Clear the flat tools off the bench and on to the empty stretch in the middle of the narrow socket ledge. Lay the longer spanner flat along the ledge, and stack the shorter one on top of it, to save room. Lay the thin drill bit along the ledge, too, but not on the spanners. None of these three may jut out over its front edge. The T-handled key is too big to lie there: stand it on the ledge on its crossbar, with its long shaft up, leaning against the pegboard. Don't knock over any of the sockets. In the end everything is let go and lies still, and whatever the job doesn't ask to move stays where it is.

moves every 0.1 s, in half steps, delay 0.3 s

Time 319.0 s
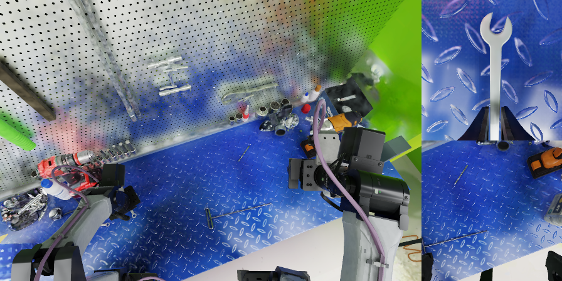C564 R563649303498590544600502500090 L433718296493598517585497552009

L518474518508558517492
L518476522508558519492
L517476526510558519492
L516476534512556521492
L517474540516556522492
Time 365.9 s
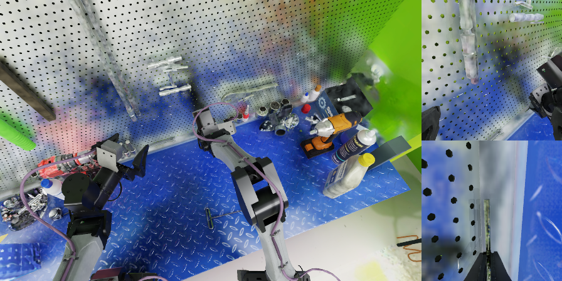C564 R500716370493579561529560426005 L450655326538505593593498462089

hold
R502502498
R504502498
R508488481
R515472461
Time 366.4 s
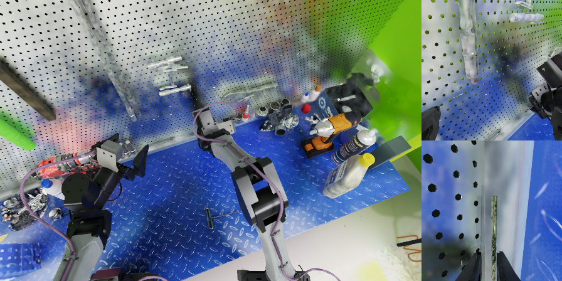C564 R500716370492579561530561426012 L450655326538505593593498462089

R526464437492500501500
R534456415486500502500
R536448412483500506500
R530452431487500509500
R534460430483502508534
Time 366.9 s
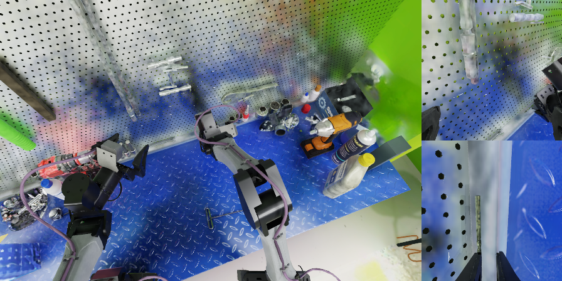C564 R503715363492581558531558424011 L450655326538505593593498462089

R539472422479502510534
R546480403471500509518
R538480418475500509500
R536478418477500509500
R538484412475500509500
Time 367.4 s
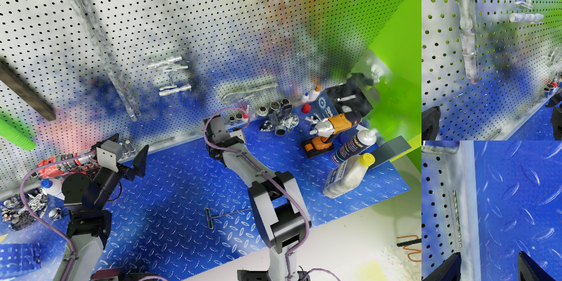C564 R508709353489585552530552420045 L450655326538505593593498462089

R544490396471500509500
R538488414475500507500
R536488414475498507500
R539492408473498507500
R546496395469496508500
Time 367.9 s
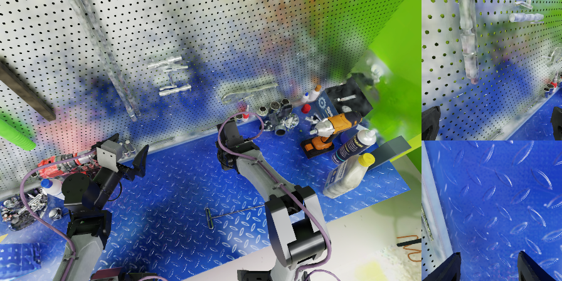C564 R517707338485591538526541413045 L450655326538505593593498462089

R539494410473498507500
R537496410473496507500
R535500405473496507500
R543504392469496508500
R537500406473496507500
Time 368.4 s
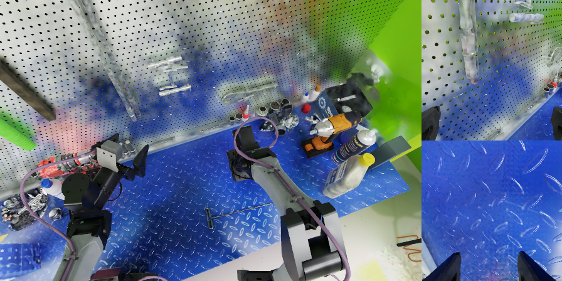C564 R524707327482594528524531408045 L450655326538505593593498462089

R535502407473496507500
R535506403473494509500
R539510394469496508500
R533506405473496509500
R524508416475496507500
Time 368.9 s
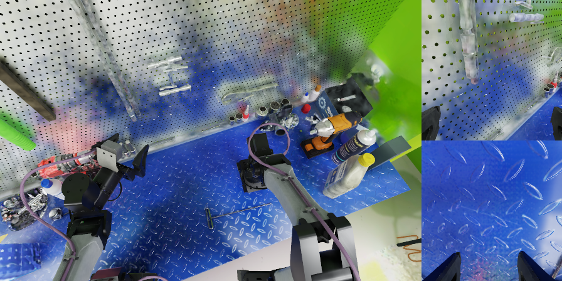C564 R532708314478596514524519405045 L450655326538505593593498462089

R517512425477494507500
R514516431479496508500
R512514435479496506500
R509512443481498506500
R506510446483498506500
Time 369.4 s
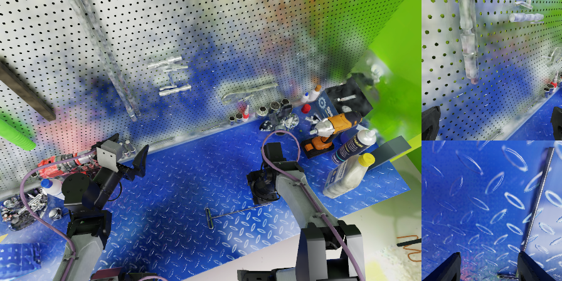C564 R539711304476597503524510403045 L450655326538505593593498462089

R506510448483498506500
R504510448483498504500
R504510448481498504500
R504512448481500504500
R504508452483500504500
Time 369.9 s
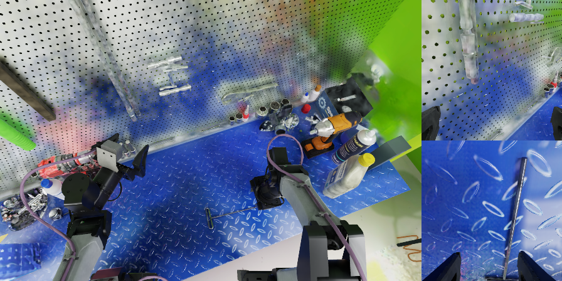C564 R541714300474597499525506403045 L450655326538505593593498462089

R499508454483500504500
R497504457483500504500
R497504459485500504500
R497504459485502504500
R496504461485502504500
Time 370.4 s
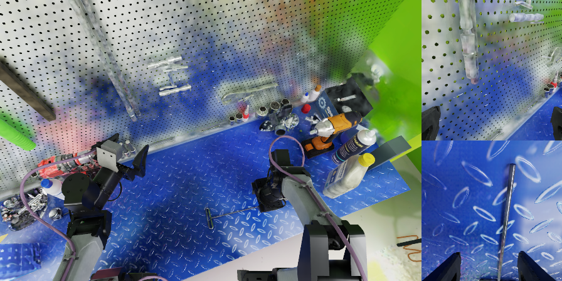C564 R542715299473596497526505404045 L450655326538505593593498462089

R496504461486502502500
R496504461486502502500
R496504461486502502500
R496504461486502502500
R496504461486502502500
R496502467488502503500
R497498477492502503500
R497496490
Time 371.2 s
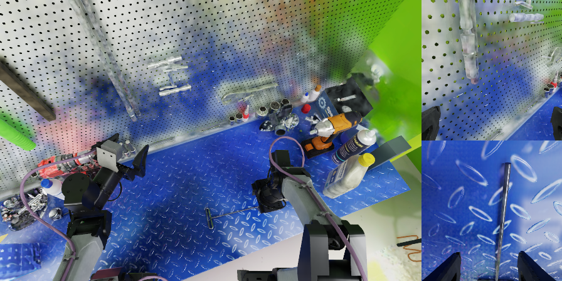C564 R542715296473596494526502404045 L450655326538505593593498462089

R498496496
R498496496
R500496496
R500496498
R500496498
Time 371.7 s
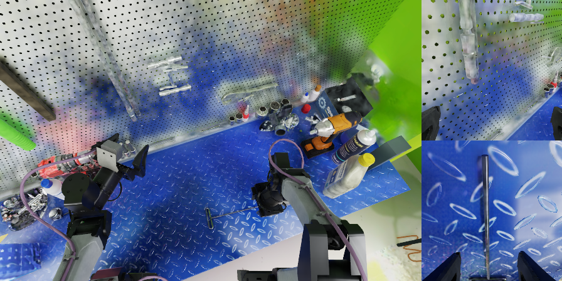C564 R542716294472596491526499403045 L450655326538505593593498462089

R500496498
R500496498
R500496498
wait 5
R498502502
R494510499
R494510499
R494514503
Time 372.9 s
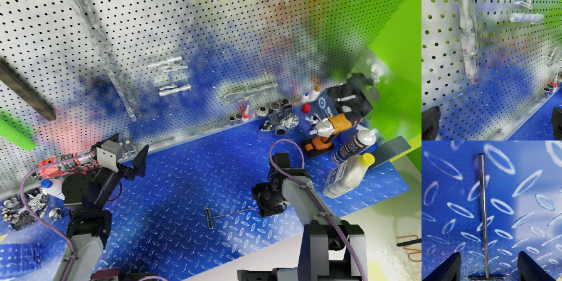C564 R542715293472595491526498403045 L450655326538505593593498462089

R495516509
R495516509
R495520509
R495524511
R493524509
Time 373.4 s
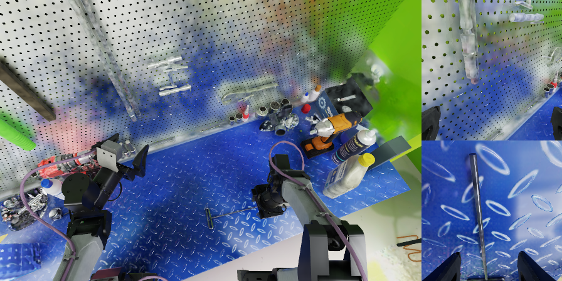C564 R542717292472595491524498403045 L450655326538505593593498462089

R493526507
R493528507
R493526507
R493528507
R493528509
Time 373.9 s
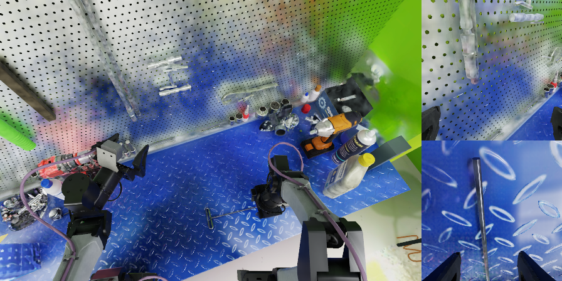C564 R542719293471595492524499403045 L450655326538505593593498462089

R493524507
R493526507
R493526507
R493526507
R493528507
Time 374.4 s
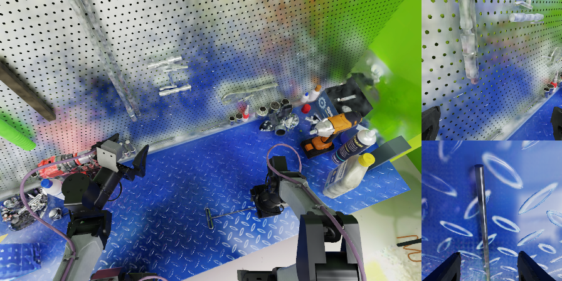C564 R542721294471595492524499403045 L450655326538505593593498462089

R493528507
R493526505
R493528505
R493528505
R493528505
